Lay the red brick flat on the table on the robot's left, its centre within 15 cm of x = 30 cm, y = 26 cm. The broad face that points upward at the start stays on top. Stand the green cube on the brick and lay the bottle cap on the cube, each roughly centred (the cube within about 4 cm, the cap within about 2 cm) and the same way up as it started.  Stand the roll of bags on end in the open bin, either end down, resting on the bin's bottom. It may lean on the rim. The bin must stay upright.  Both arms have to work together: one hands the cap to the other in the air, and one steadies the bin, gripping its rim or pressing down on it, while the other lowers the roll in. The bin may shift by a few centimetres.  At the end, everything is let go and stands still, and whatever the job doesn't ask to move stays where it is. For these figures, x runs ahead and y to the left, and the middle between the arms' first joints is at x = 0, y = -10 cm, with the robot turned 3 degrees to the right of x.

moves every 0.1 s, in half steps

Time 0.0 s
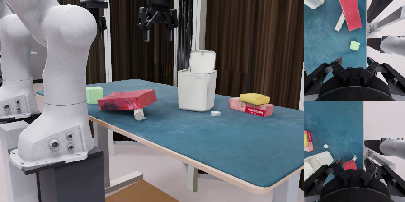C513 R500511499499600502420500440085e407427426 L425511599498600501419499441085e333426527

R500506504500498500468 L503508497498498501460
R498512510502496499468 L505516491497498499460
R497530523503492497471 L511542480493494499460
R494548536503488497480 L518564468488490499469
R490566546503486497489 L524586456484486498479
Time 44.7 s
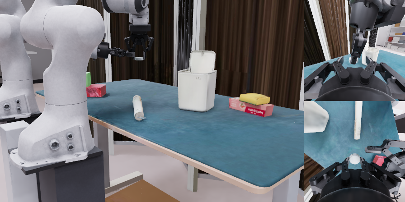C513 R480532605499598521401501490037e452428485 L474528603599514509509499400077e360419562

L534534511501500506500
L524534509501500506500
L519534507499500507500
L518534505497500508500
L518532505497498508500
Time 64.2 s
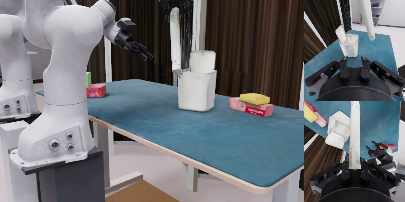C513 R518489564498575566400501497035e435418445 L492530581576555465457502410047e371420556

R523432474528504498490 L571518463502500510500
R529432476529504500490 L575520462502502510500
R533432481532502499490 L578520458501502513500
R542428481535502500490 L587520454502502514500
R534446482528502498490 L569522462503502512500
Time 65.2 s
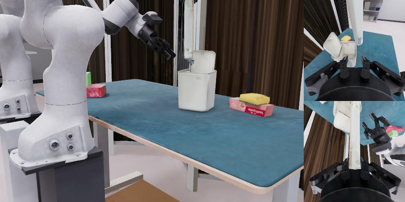C513 R532472562499549587400500498035e438419441 L515527566569563465453502412047e386423551

R565512512522504499490 L568534461504504514500
R564514515522504499490 L568534461504504514500
R560516510517504499490 L562534463503504512500
R552514507513506499490 L556540468502502510500
R541508503511506500490 L546544475500502511500
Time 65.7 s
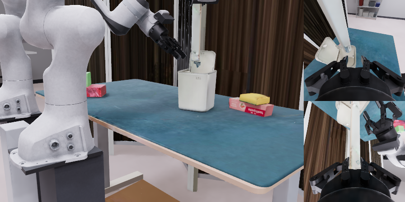C513 R541474565498538592400500498035e445419449 L526527560565567465452501413047e394426549

R533504500509506500490 L538546478500502509500
R527502497508504499490 L531544481501502508500
R524502494506506499490 L527542483501502508500
R523504492506506499490 L523540483501502508500
R520504491504506500490 L519544485501502506500
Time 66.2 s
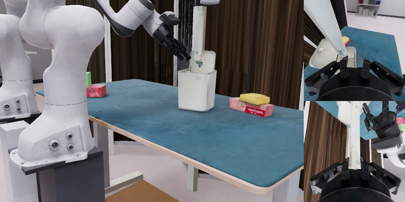C513 R543474566498535593400501498035e447419451 L530529557563569465451501413047e398428548

R517504490504506500490 L516548486501502506500
R515504489503506501490 L515550489501502506500
R515502489503506501490 L511544491
R515502489502506499490 L509538491
R514502487502506499490 L507534492
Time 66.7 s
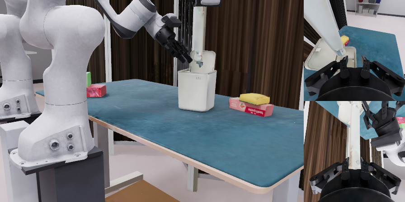C513 R544474566498535594400501498035e447419451 L531531557563570465451501413047e400429547

R513502490 L505532491
R507504492 L505532491
R503504497 L506530493
R499504498 L505522496
R497504499 L504510500
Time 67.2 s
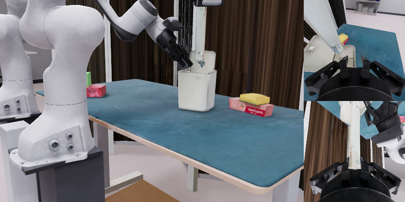C513 R546474565500534594400501499035e447419451 L532536556561571465450500413047e403431547

R499504498
R499504498 L501494502
R498504496 L499494503
R497502497 L496496502
L496496502
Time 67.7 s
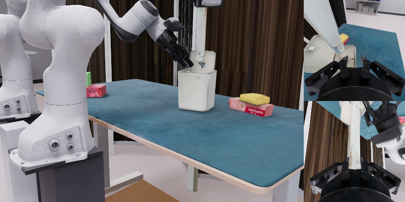C513 R546475565501534594400501500035e447419451 L533536556561571465450500413047e403431547

R497498499 L496496500
R497496499 L497496497
R497496499 L496496495
R497496499 L496496495
R497496499 L497496497
R497496499 L496496500
R497496499 L496496500
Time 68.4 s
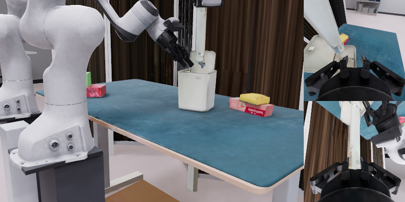C513 R546475565501534594400501500035e447419451 L533535556561571465450500413047e403431547

L496498500
L495500498
L495502498
L495502498
L495502498
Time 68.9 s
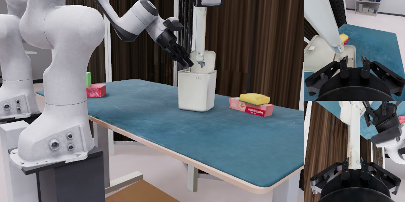C513 R545475565500534594400501500035e447419451 L532535556561571465451500413047e403431547

hold
hold
hold
hold
hold
L501520502
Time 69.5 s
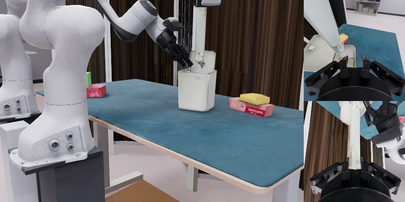C513 R545475565501534594400501500035e447419451 L532535556561571465450500413047e403431547

L501540502
L501552502
L503558503
L508552503
L511544504
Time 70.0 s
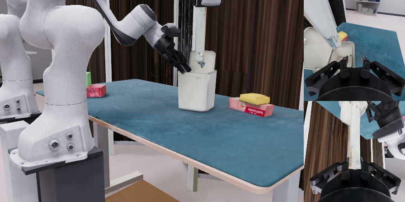C513 R545475565501534594400501500035e447419451 L530542555561570464450500413047e405432547

L513534505
L516524506
L516518506
L518514505
L518514505
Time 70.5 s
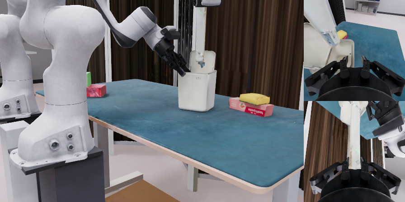C513 R545475565501534594400501500035e447419451 L530544555561571464450500413047e406433547

L518514505
L518514505500498500460
L518512505500498500460
L515510504500498500460
L510506502500500500467
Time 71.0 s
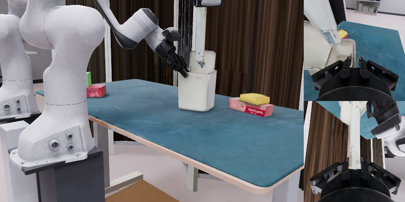C513 R545475565501534594400501500035e447419451 L531545556561571465451499413023e408434547

L505502502500500500477
L500498500500500500487
L497498499500500500490
L497498499500500500490
L497498499500500500490
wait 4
R500508500
R500516500
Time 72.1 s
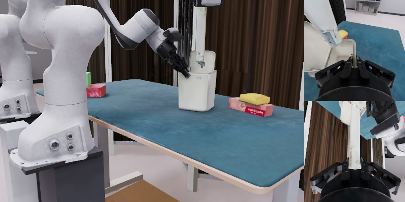C513 R545475565501534594400501500035e447419451 L532546556561571465451500413011e408435547

R500544500
R500568500
R503592503
R506606504500498500490
R509602505
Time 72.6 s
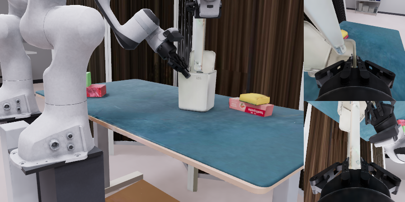C513 R544487564501535594400500501035e449419454 L532546556561571465451500413011e408435547

R509602505
R509598505
R507594506504496498490
R507598506505496498490
R507598506505496498490
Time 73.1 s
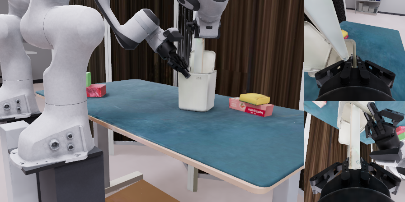C513 R544504564501536593400500501035e454421461 L532546556561571465451500413011e408435547

R509592505505496498490
R509566505
R510556507
R510546507
R510542507505498498490
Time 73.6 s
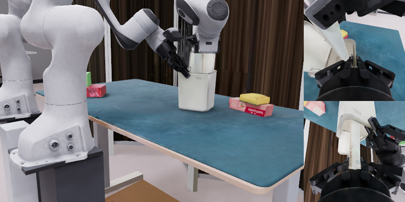C513 R544516564500536593400499501035e458423467 L532546556561571465450500413011e408435547

R509540505
R507530506
R507526506505496498490
R505524506505496498490
R507522506505498498490
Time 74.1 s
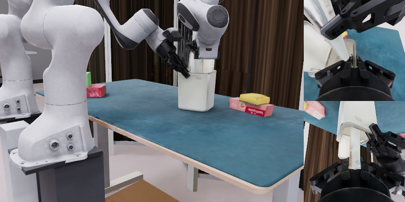C513 R544522564500536593400500500035e460425470 L532546556561571465450499413011e408435547

R508524507
R508520507
R506518508
R505518506505496498490
R505514506505496498490
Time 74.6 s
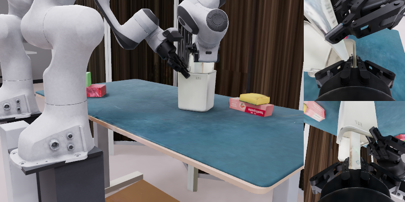C513 R544524564501536593400500501035e461425471 L532546556561571465450499413011e408435547

R507510506505496498490
R508506507
R508506507
R508506507
R508506507
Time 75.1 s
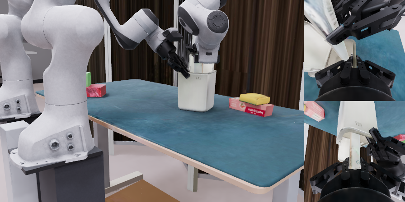C513 R544525564500535594400500500035e462426472 L532546556561571465450499413011e408434547

R508506507
R510504507
R507504506
R506504504
R503504501
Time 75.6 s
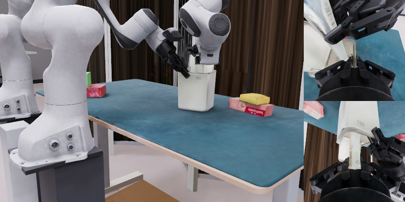C513 R545525565499533594400500499035e463427473 L532546556561571465451500413011e408434547

R502504499
R499504498
R499504498
R499504498
R499504498
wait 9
R499502498497502499522
R499502498497502499522
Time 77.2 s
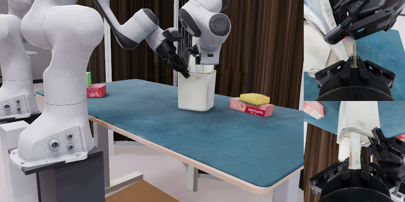C513 R546525565499534594400501499039e463427473 L532546556561571465451500413011e408434547

R499502498498502501522
R497498499500500500516
R496490502501500502508
R496486502
R496486502
R496486502
R498486501
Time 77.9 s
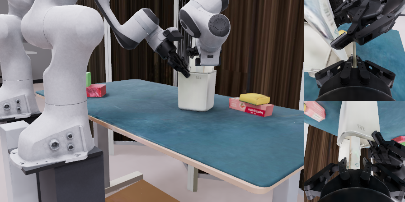C513 R546527565500535594400501499058e463427474 L532545556562571465451500413011e408434547

R498488501
R497492499
hold
R497498488 L498502501500500500519
R496496477 L498502501500500500519
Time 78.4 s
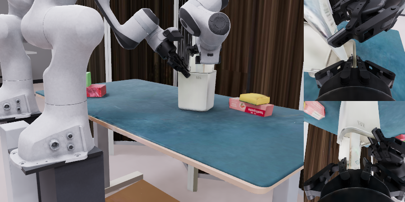C513 R546525565500534594400501500058e462426472 L532545556562570465451500413016e408434547

R497486451 L498496501500500500519
R497478425 L496494500500500500510
R496476429 L494498501
R495470421 L489490500
R491466416 L486482502
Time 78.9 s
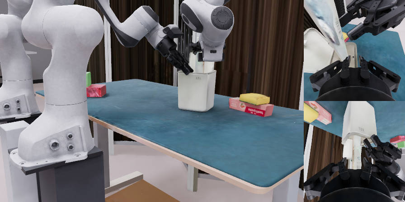C513 R547522554502536593400501501058e460424466 L533541556563569465451501413031e406433547

R488468420 L484480503
R485464414504496500500 L470464507499500507500
R484462411505494502500 L457452511499498507500
R483470429505494502500 L456462509499498507500
R483476448505494502500 L444456512498500505500
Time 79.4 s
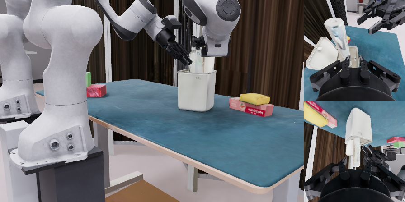C513 R548517540502535593400501502058e456421457 L531532559564569466451502413031e400429548

R484484465503494503500 L432454515497500508500
R482490475503494501500 L424448521497500508500
R485494482503494501500 L436462514496500506500
R487496486503494501500 L436464509494502507500
R489496490503494501500 L439472506494502507500
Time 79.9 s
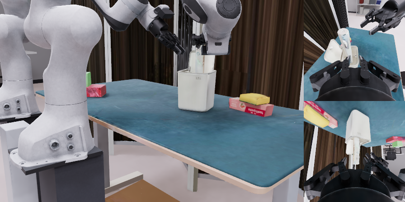C513 R547515537502535594400501502058e454421455 L524521564564569467451503413031e390424550

R490496492503494501500 L442474507495502509500
R489496494503494501500 L446478507494502507500
R490498493503494501500 L452482506494502507500
R492498493 L458488504494502507500
R496498495 L464494503496502506500
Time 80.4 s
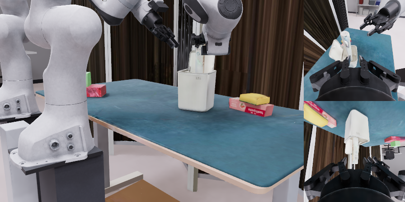C513 R546515536500534594400501500058e454421454 L518515566564569466451503413031e382422552

L468496501496502506500
L470498501497502508500
L470500501497500508500
L470498502496500506500
L472502502496500506500
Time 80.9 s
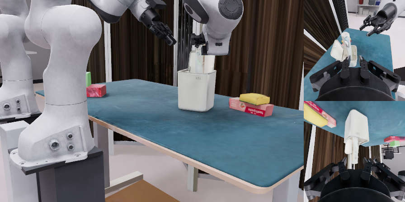C513 R546515535499534594400501499058e454421454 L516512567564569467451503413031e378421552

L476506500496502506500
L479512498497502508500
L481514497497502508500
L484514498497500508500
L486514498496500506500
